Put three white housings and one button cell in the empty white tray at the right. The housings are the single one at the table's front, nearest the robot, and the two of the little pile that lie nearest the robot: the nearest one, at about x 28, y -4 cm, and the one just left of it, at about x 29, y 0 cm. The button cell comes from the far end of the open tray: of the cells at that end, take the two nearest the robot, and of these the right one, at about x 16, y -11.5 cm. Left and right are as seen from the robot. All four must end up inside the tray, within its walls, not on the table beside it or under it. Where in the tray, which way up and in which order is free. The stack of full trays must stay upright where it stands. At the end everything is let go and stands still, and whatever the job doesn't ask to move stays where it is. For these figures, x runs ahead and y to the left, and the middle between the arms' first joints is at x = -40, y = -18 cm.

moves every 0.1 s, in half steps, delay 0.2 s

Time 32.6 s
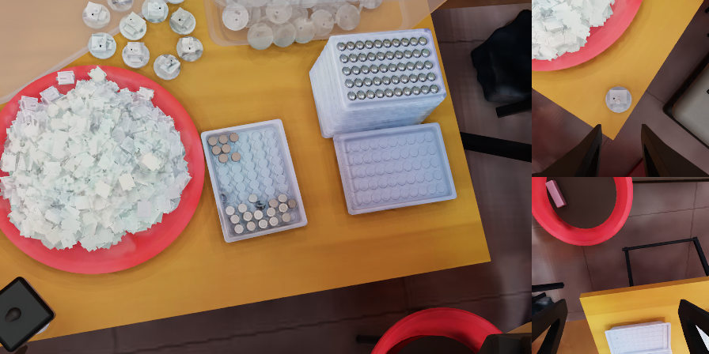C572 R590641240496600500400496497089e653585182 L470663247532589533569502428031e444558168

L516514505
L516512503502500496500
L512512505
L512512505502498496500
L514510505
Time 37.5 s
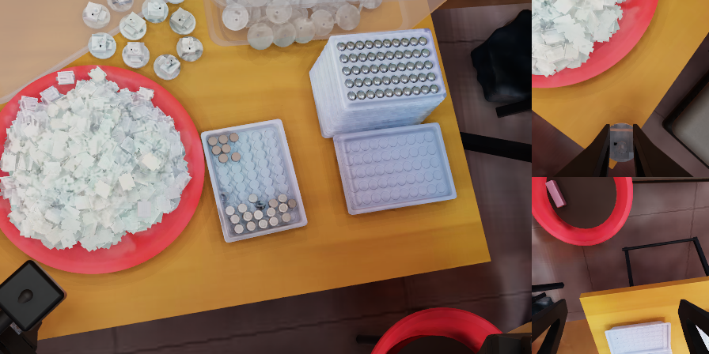C572 R590641240496600500400496497089e653585182 L474666251534587537571501430018e444564172

L522492509
L541484518
L562478531
L572480538502504500490
L568484536
L570486538
L570488540
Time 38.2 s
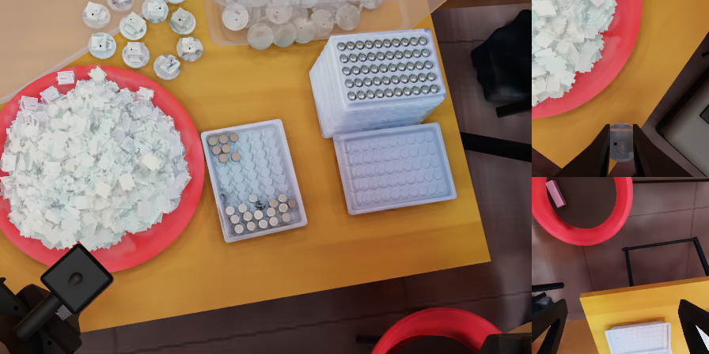C572 R590641240496600500400496497089e653585182 L486664254534588533571500429018e445568175

L576488542
L550488533
L550490533
L554492537504500500490
L570492542
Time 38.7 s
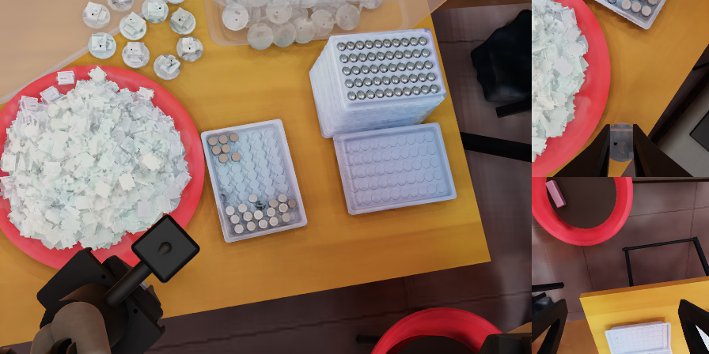C572 R590641240496600500400496497089e653585182 L501663260534588533570499429018e449575183

L552490533
L548492533
L550494537
L570492542504502500490
L556488531
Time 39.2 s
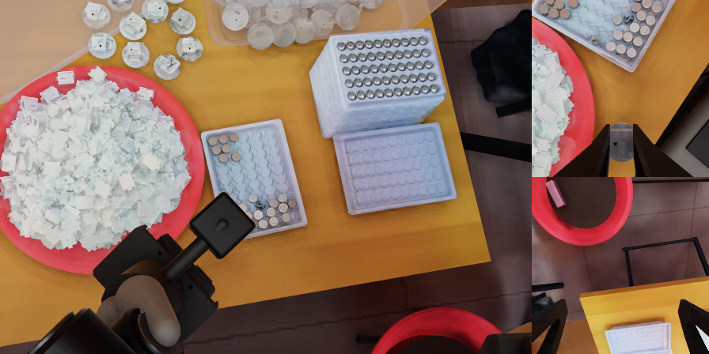C572 R590641240496600500400496497089e653585182 L513664267534588533570500429018e454582190

L552488533
L546496538
L568492544
L556488531
L552486533
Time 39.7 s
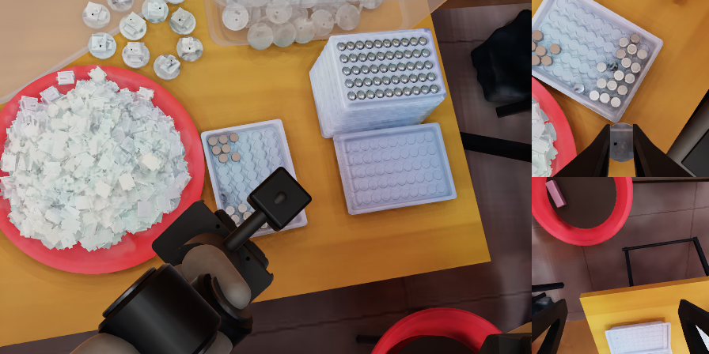C572 R590641240496600500400496497089e653585182 L529664272535588532569499428018e463589198

L548494539
L564494543
L556488531
L554486531504502498490
L552492537
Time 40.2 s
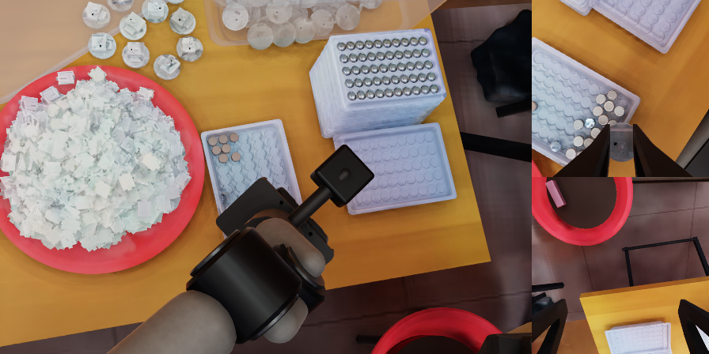C572 R590641240496600500400496497089e653585182 L544663278537587532568498427018e474594205

L562494541
L557486529e549518519
L555486529e551514519
L556492533502500500490
L570500532
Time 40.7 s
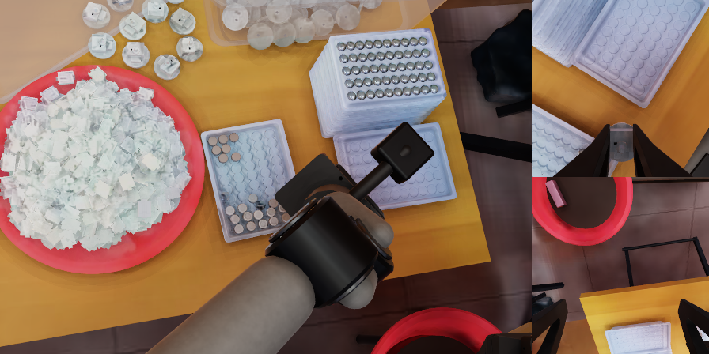C572 R590641240496600500400496497089e653585182 L555662284536587534568500427018e485596211

L559490523
L559488525
L556496533
L568498538504500500490
L563486527504504496490
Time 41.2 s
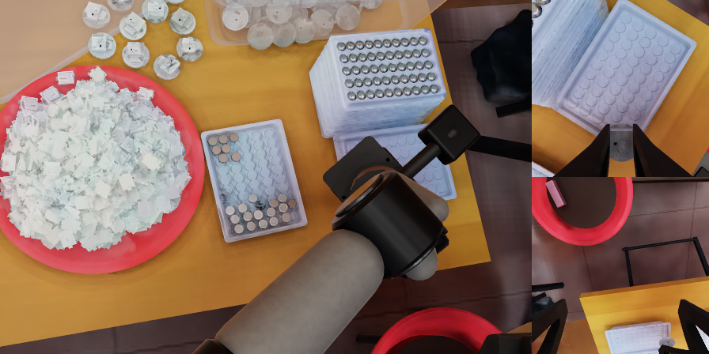C572 R590641240496600500400496497089e653585182 L567665290534588532568500427018e500595216

L553492525504502496490
L537508526
L533514522
L535508516
L535500514
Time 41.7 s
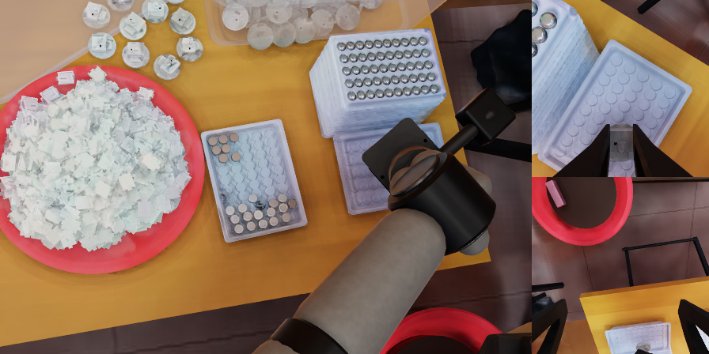C572 R590641240496600500400496497089e653585182 L578666295535588533567501426018e514592219

L522498509
L512502507
L506508508
L504510508
L508506506
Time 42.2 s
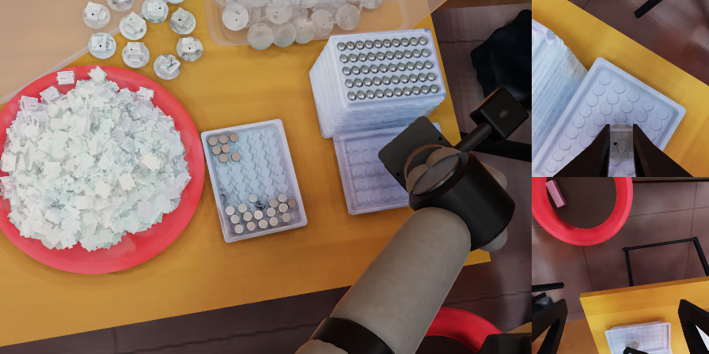C572 R590641240496600500400496497089e653585182 L582668297535587533567501426018e521590219

L510506505
L508508504
L506508504
L506504504
L508500502
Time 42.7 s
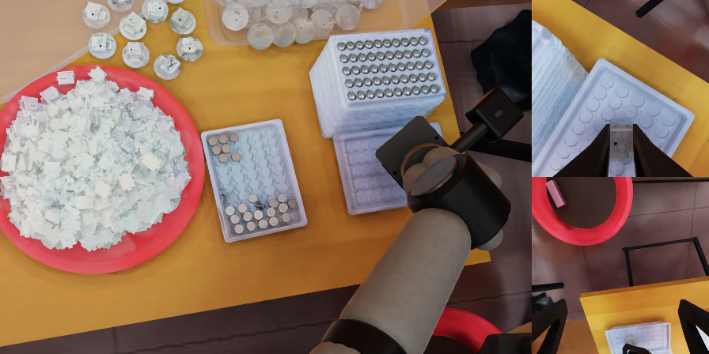C572 R590641240496600500400496497089e653585182 L583670298535587533567501426018e524589219

L506498502
L504498502
L502498504
L502498504
hold
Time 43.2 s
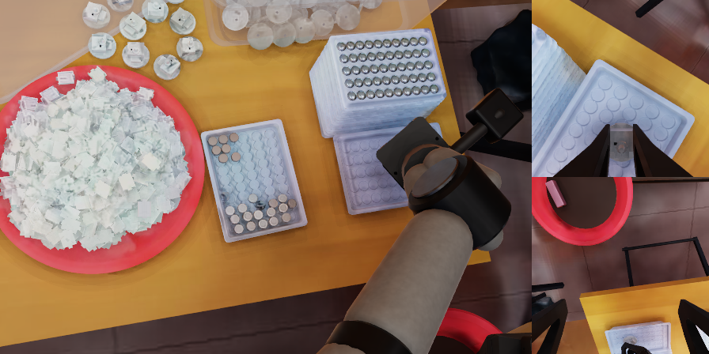C572 R590641240496600500400496497089e653585182 L584671298536587534567501426018e525589219

hold
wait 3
L500500500500502500521
L500500500500502500521
L498500500500500500519
hold
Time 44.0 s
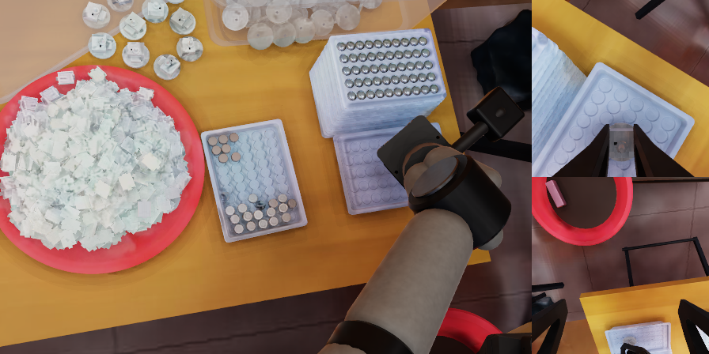C572 R590641240496600500400496497089e653585182 L584670298536587534567501426034e525589219

hold
hold
hold
L498492498
L496482496
L480468493500510506500
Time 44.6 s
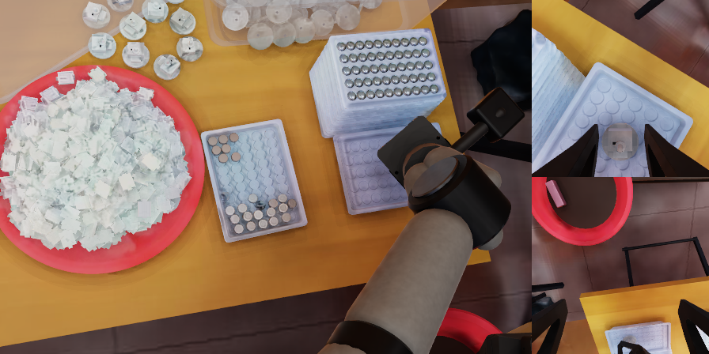C572 R590641240496600500400496497089e653585182 L585670297537587533567500426037e523588219

L462458492499520512500
L442460495499528516487
L430468496499532520487
L420482496497532520491
L420488500497532520500
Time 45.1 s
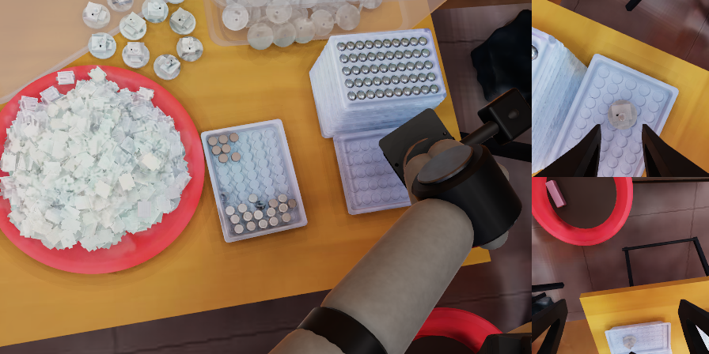C572 R590641240496600500400496497089e653585182 L577662294535590525551504414023e514585220

L420492502499534520500
L424492504501534520500
L426494504501536518500
L424496506499536518500
L424498506497534520500
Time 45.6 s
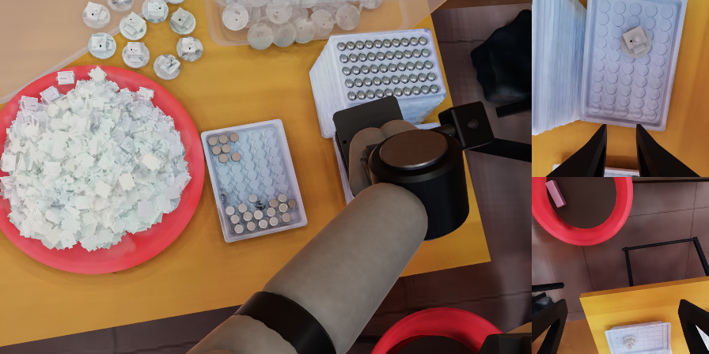C572 R590641240496600500400496497089e653585182 L560660293526596513523507403023e504576221

L425498508499534520500
L425500512499534518500
L421504512497534518500
L421506514497534520500
L429508512499530520500
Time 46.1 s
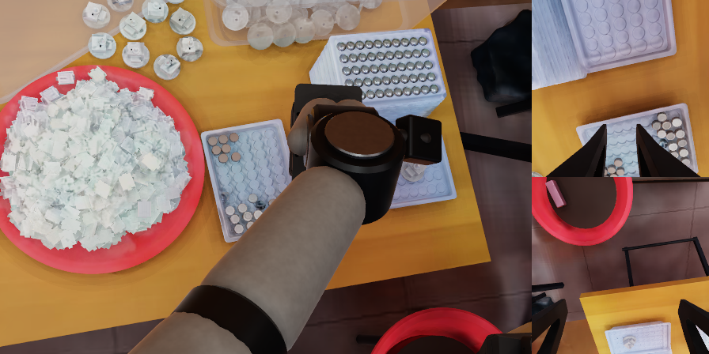C572 R590641240496600500400496497089e653585182 L543660295515599505490506401023e500570221

L456506508499520512500
L468510504497518510500
L468512504497518510500
L470512504500516508500e500510500
L484510501500514506500
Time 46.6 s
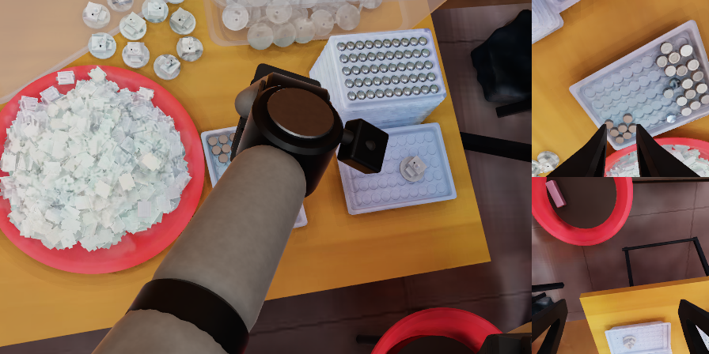C572 R590641240496600500400496497089e653585182 L529662298503600502471503404023e500570221

L486510499498508504500
L490512499
L496512500
L502514498500502500500
L504512500
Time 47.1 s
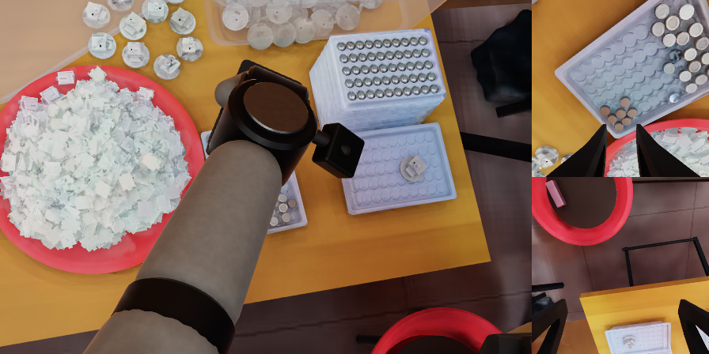C572 R590641240496600500400496497089e653585182 L525665298500600501465501406023e501571221

L500510502
L500510502500502500500
L502508502
L504506500
L504502500
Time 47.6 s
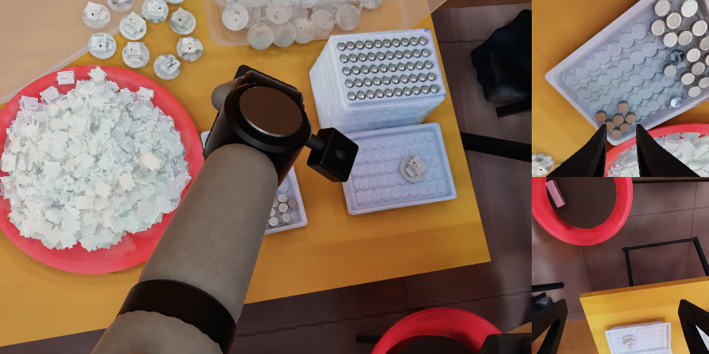C572 R590641240496600500400496497089e653585182 L525667298499600501464500407023e502572221

hold
hold
hold
L506510496
L510522493
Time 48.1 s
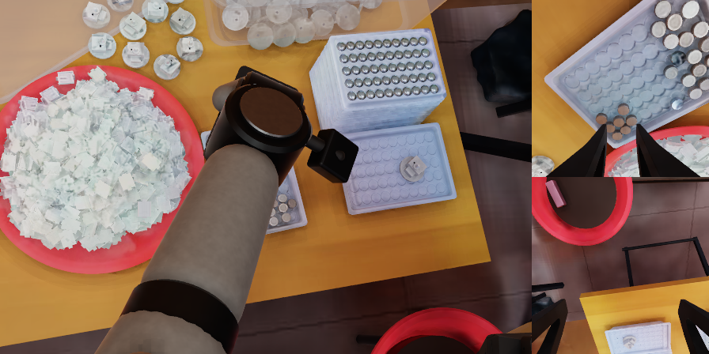C572 R590641240496600500400496497089e653585182 L526667298500600500464500407023e503573221

L510528493
L508526494
L504518498
L504512498
L502506500500500500476
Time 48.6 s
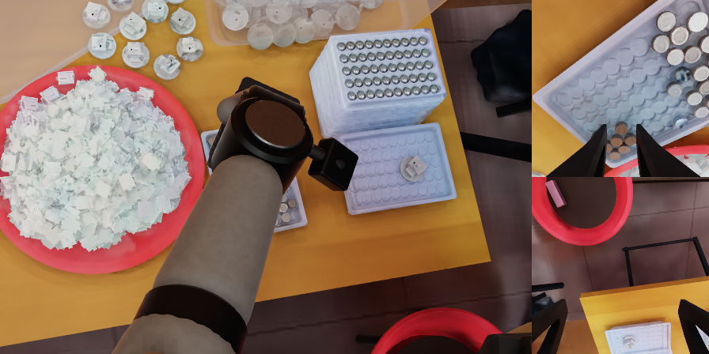C572 R590641240496600500400496497089e653585182 L527673296499600500464500407023e505576221

L500502500500500500476
L500500500500500500489
L502500500500500500491
L500500500500500500491
L500498500500500500491
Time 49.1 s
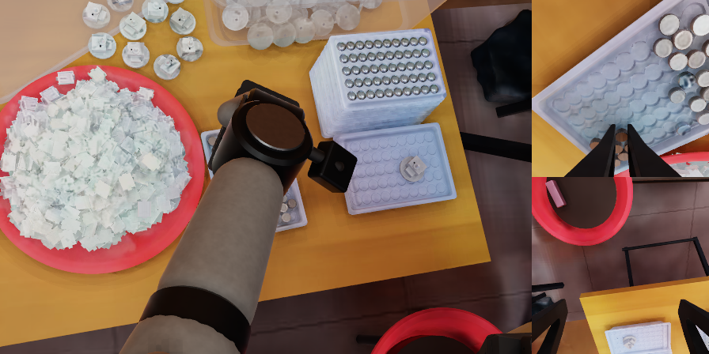C572 R590641240496600500400496497089e653585182 L527673296499600500464500407009e505576221

L500496500
L498492500
L500486500
L498480500
L492472502
L492470500
L490480501
L492490502
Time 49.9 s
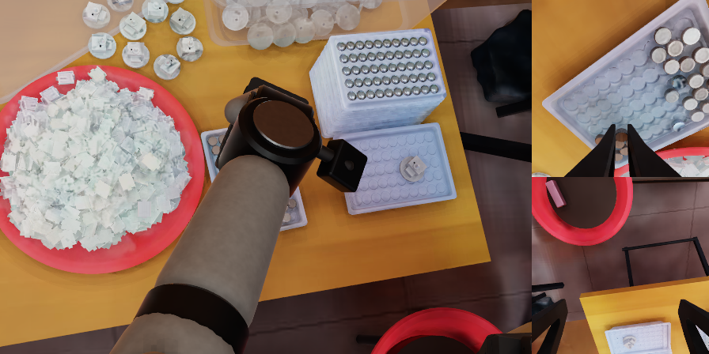C572 R590641240496600500400496497089e653585182 L529669296501600501463501407009e503574221

L494500498
L494502498
L494502498
L496500498
hold
L496500498
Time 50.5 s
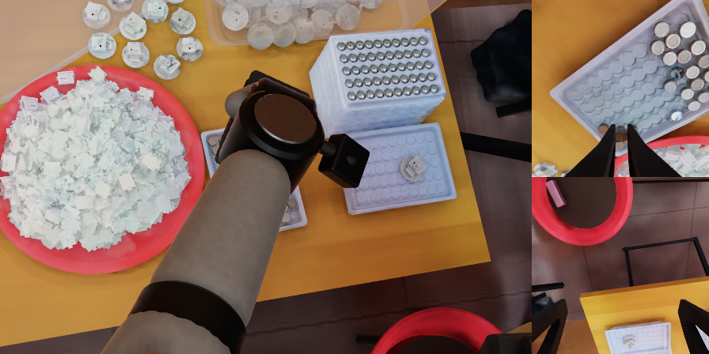C572 R590641240496600500400496497089e653585182 L528667297500600501463501407009e502573221

hold
hold
hold
hold
L522500497500490496491
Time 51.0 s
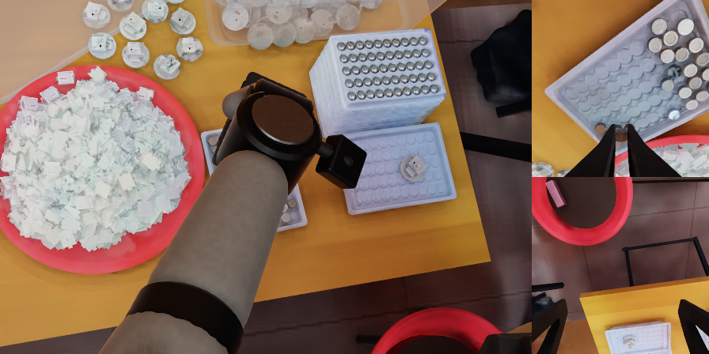C572 R590641240496600500400496497089e653585182 L528668296500600500464500407009e502573221

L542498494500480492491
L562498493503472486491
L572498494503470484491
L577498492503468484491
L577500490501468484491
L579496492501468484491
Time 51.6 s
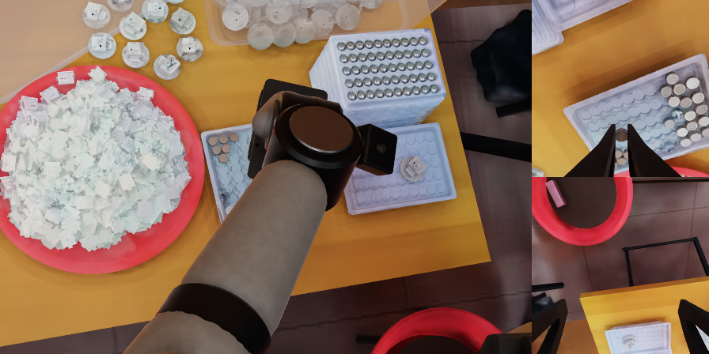C572 R590641240496600500400496497089e653585182 L539667295508600502488503401009e504574221

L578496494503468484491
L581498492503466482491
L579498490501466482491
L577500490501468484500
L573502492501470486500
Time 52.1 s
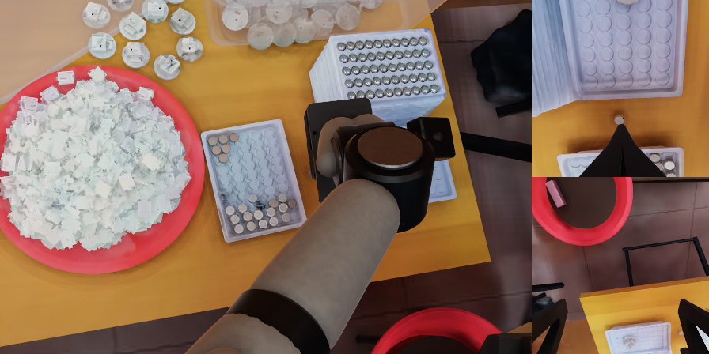C572 R590641240496600500400496497089e653585182 L557667293520598508519504402000e509577221

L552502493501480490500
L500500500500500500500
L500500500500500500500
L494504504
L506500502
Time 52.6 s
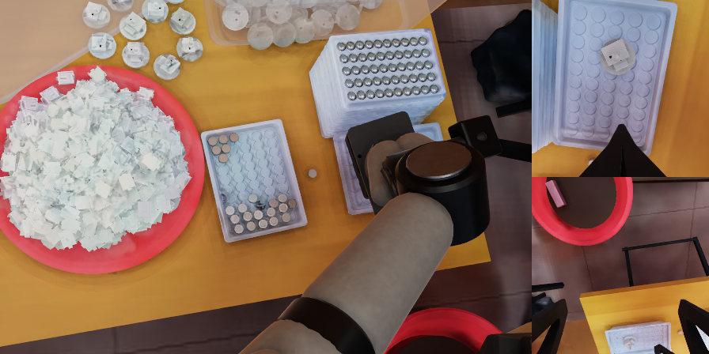C572 R590641240496600500400496497089e653585182 L566667291525596510531502405000e513581221

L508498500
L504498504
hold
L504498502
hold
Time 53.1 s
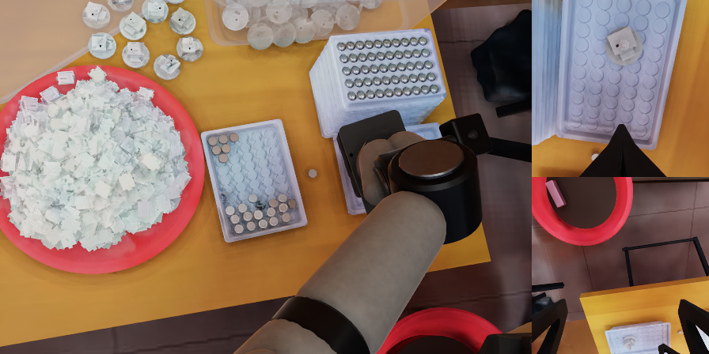C572 R590641240496600500400496497089e653585182 L566667291524596511532502405000e513581221

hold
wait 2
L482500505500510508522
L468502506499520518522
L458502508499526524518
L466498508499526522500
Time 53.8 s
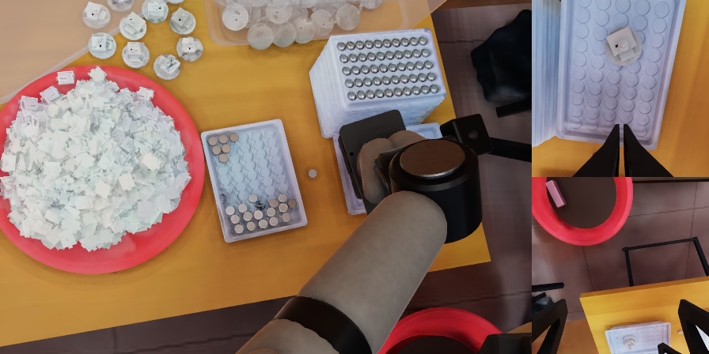C572 R590641240496600500400496497089e653585182 L563668291520598509527503404018e514580221

L484496505499518512500
L484500505499514512500
L478504503497516514500
L478504503497516514500
L486500503500512508500
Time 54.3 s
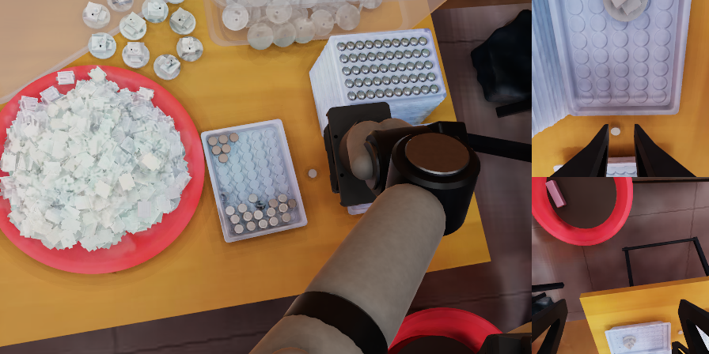C572 R590641240496600500400496497089e653585182 L556669293508600505512504401020e517577221

L492502502500510506500
L492506502500506504500
L490508501500504504500
L494506500500504504500
L494506500500506504500
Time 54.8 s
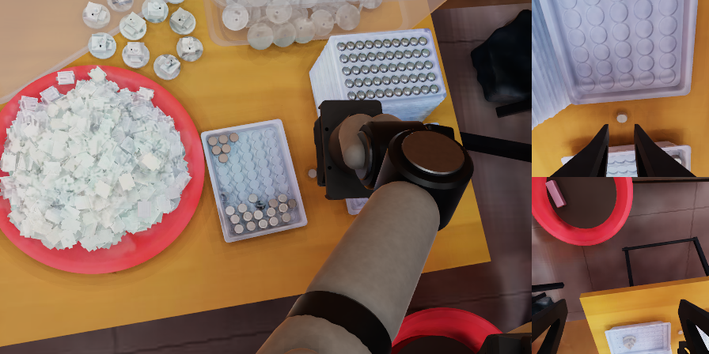C572 R590641240496600500400496497089e653585182 L553669294503600505506505400020e519576221

L496508498498506502500
L496506498
L500504498
L504498498
L504498498
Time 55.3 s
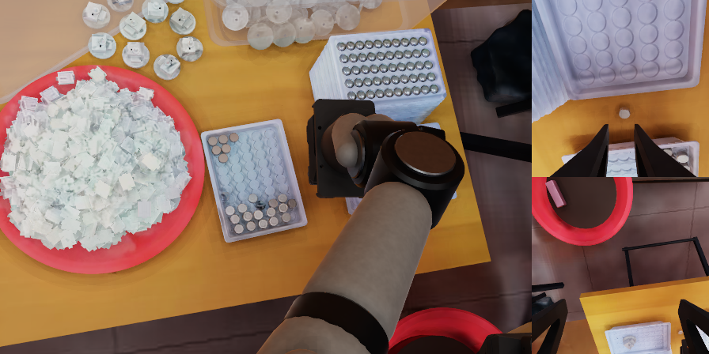C572 R590641240496600500400496497089e653585182 L551670294501600505504505400020e519576221

hold
hold
hold
hold
L498510498
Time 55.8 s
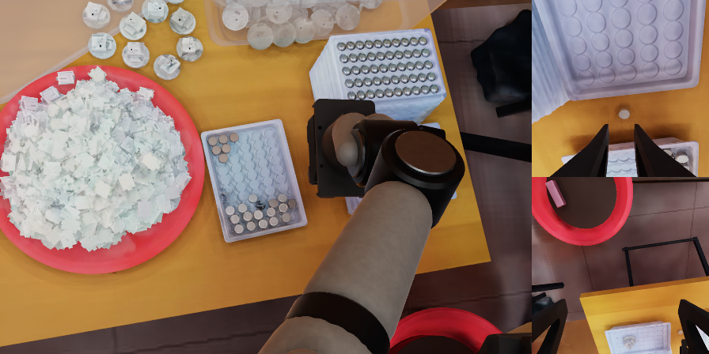C572 R590641240496600500400496497089e653585182 L551670294501600504503504400020e520577221

L496520496
L498526496
L500528498500500502500
L502522500
L508518496
L506514498
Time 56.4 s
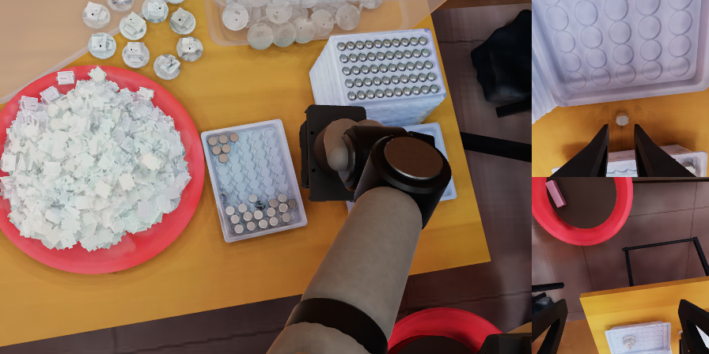C572 R590641240496600500400496497089e653585182 L550676294500600504503504400020e522578221

L504508498
L500506498500500500479
L502502500500500500479
L500502500500500500490
L500502498500500500491
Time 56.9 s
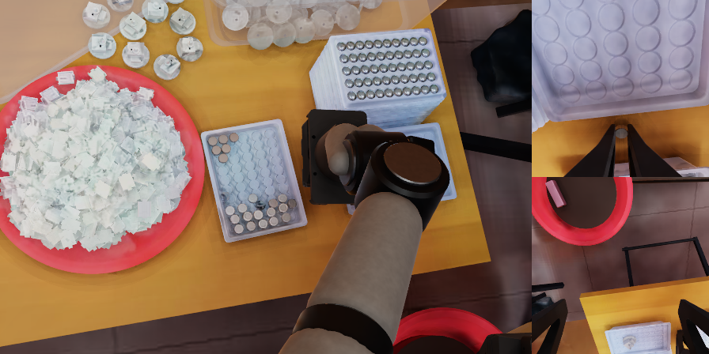C572 R590641240496600500400496497089e653585182 L551677294500600504502504400009e524580221

L500502498500500500491
hold
L500496500
L498492500
L500478500
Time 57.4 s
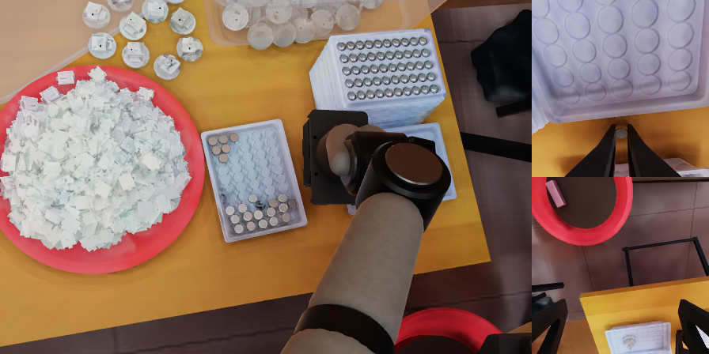C572 R590641240496600500400496497089e653585182 L552677293501600504502504400009e523579221

L496466504
L493454510
L491450512
L492470508
L492488506
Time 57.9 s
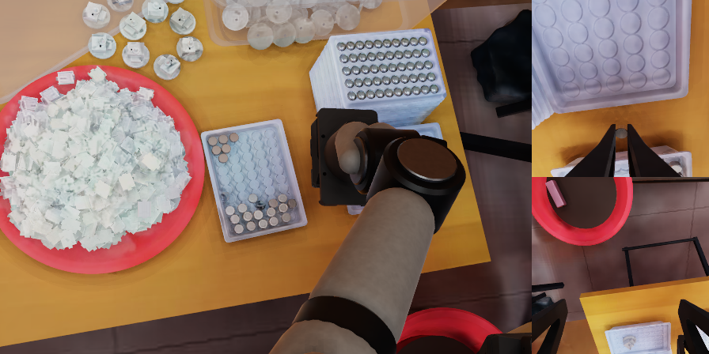C572 R590641240496600500400496497089e653585182 L553670292502600503502503400009e521576221

L496496502e490504501
L496498502
L496500500
hold
hold
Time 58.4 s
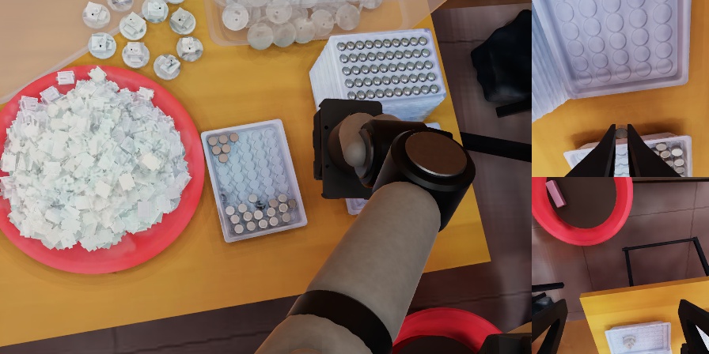C572 R590641240496600500400496497089e653585182 L552668294501600504501504400009e518575221

hold
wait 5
L520496497500490492491
L540492494503478484491
L559490491503472476491
L563494489503472476491
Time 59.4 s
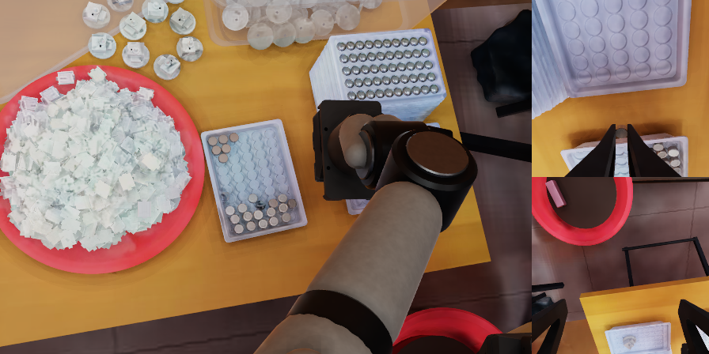C572 R590641240496600500400496497089e653585182 L555667293505600505510505401009e518576221

L559498491503470476491
L555502489503470478500
L537502490501482486500
L530510494501486488500
L500500500500500500500
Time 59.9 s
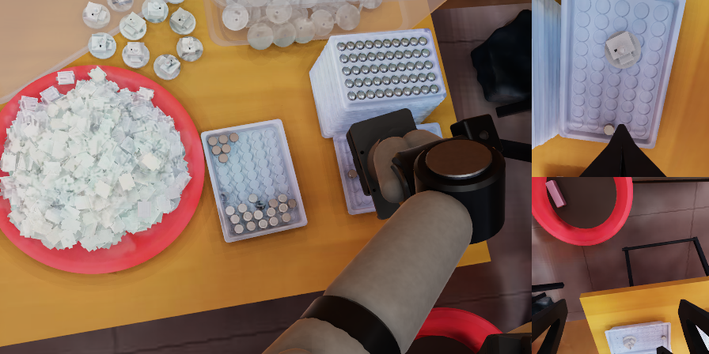C572 R590641240496600500400496497089e653585182 L568666291520597511531504405000e516579221

L500500500500500500500
L502496504
L506496506
hold
hold
